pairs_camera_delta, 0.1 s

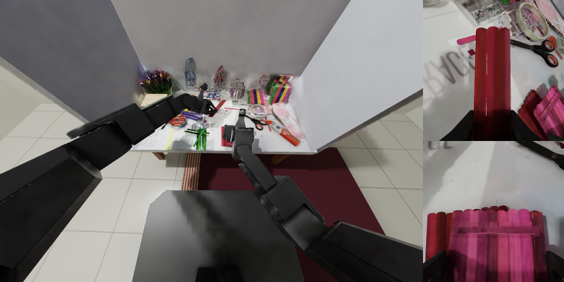R 125 -44 591, 9 -18 98, 99 12 -7, 84. L 10 -161 620, 76 8 64, 60 27 -75, 31. Base. Camera 528, 0 -51 -86

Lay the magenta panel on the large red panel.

R: position x=-18 y=-7 z=+12 rotation rx=+1.0 ry=-2.6 rz=-4.3 grip=-5 | L: position x=+1 y=-3 z=-11 rotation rx=-3.1 ry=+4.2 rz=-5.9 grip=-5 | base forward=+0 left=+0 turn_left=+0.0
